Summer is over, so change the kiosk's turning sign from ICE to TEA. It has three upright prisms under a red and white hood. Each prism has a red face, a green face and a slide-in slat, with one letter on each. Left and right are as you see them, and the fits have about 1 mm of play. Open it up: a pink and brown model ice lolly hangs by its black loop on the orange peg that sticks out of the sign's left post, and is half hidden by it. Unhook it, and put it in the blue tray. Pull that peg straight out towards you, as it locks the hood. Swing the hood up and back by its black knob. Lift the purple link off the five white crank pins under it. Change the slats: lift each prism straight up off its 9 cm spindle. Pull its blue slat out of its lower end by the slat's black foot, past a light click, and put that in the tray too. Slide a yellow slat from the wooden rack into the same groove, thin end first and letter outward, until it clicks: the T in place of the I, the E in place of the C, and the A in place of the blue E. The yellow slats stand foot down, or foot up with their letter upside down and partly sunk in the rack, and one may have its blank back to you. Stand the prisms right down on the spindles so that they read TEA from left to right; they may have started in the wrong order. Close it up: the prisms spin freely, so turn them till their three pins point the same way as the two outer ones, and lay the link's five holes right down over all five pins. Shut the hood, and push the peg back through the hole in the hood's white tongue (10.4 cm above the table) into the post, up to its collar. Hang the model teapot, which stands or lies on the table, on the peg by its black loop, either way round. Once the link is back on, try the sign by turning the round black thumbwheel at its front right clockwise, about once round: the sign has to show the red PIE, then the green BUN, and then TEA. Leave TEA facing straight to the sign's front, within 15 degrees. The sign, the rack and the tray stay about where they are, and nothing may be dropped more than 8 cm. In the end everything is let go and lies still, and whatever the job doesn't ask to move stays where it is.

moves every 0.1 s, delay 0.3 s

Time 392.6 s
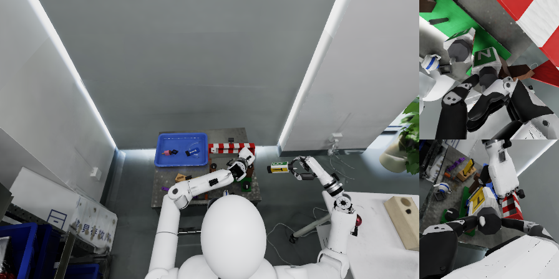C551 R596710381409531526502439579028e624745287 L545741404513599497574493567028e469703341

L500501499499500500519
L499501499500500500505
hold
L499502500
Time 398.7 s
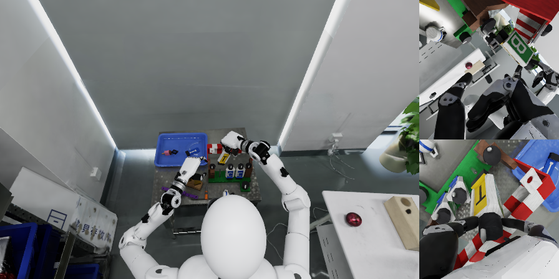C551 R522718410485598516434478571028e590711338 L495724389590539517511440579049e417746307

hold
R500498500
R499495500
R497491490502499497490
R495487480504498495490
R495489474504498491490
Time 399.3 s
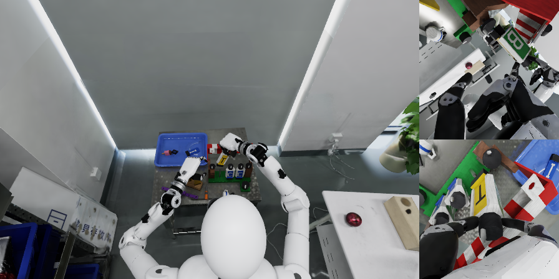C551 R521719410486598516433478571028e590712338 L495724389590539517511440579049e417746307

R496493472504498489490
R494496479504498490490
R494499487504499491490
R492504496503500491490
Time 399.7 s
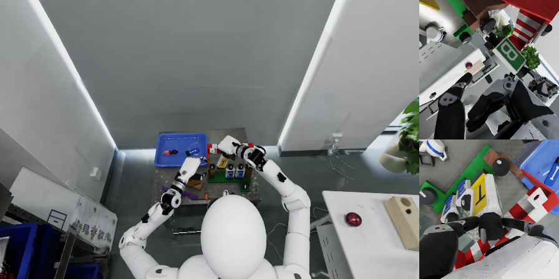C551 R520716401495598520430482569028e590710339 L495724389590539517511440579049e417746307

R489505501503499490490
R487510508504498490490
R486514513506498489490
R491510508503499494490
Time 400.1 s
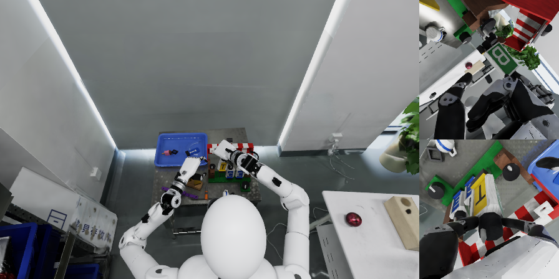C551 R518717397508597525427488568028e588708340 L495724389590539517511440579049e417746307

R495501501
R499498500
hold
hold
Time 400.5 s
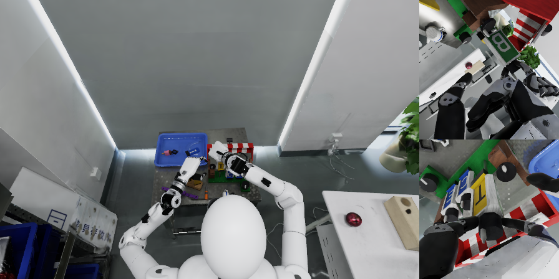C551 R514721401518594530425493566028e583707341 L495724389590539517511440579050e417746307

R500505500
R501511500501501500490
R501518499
R501523498
R501527498
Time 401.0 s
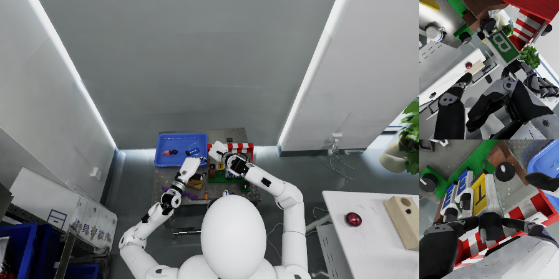C551 R514722401518594531425492566028e583708341 L495724389590539517511440579050e417746307

R501531498
R501532498
R501534498
R501536497498502499490
